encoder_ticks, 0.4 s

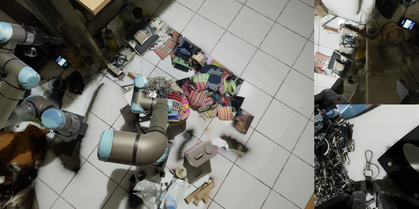R joints 99 -91 141 -141 -90 -71, 321 -122 29, 0 0 -100, -99 16 0, 15. L joints 71 -126 111 -104 -83 -15, 381 355 432, 49 -2 -87, 2 100 -2, 88. Camera -5 -314 1349, 22 7 -97, 30 -95 0
3172,1016,3653,439,1019,1238,15,2861,615,3312,862,1107,1875,88

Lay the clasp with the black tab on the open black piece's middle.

3170,1026,3655,427,1020,1235,16,2861,615,3312,862,1107,1875,88
